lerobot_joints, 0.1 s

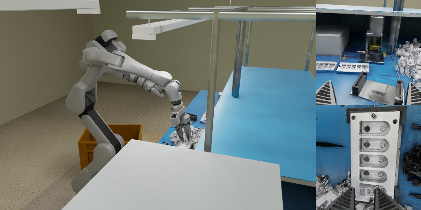R joints 53 -40 -126 -85 -139 32 -40, 628 -207 84, 23 11 -97, -97 5 -22, 31. L joints 127 -15 -6 -163 2 16 -17, 337 260 199, 93 0 -36, 1 -100 2, 119. Camera 993 -1658 848, -33 88 -34, 94 35 0
{"right_j1.pos": 52.6, "right_j2.pos": -40.1, "right_j3.pos": -126.3, "right_j4.pos": -85.1, "right_j5.pos": -139.1, "right_j6.pos": 32.0, "right_j7.pos": -39.9, "right_grip.pos": 26, "left_j1.pos": 127.1, "left_j2.pos": -15.3, "left_j3.pos": -6.1, "left_j4.pos": -162.9, "left_j5.pos": 2.1, "left_j6.pos": 15.8, "left_j7.pos": -17.0, "left_grip.pos": 99}

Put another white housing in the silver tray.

{"right_j1.pos": 54.3, "right_j2.pos": -40.9, "right_j3.pos": -126.2, "right_j4.pos": -87.1, "right_j5.pos": -138.3, "right_j6.pos": 34.1, "right_j7.pos": -40.0, "right_grip.pos": 26, "left_j1.pos": 127.1, "left_j2.pos": -15.3, "left_j3.pos": -6.1, "left_j4.pos": -162.9, "left_j5.pos": 2.1, "left_j6.pos": 15.8, "left_j7.pos": -17.0, "left_grip.pos": 99}
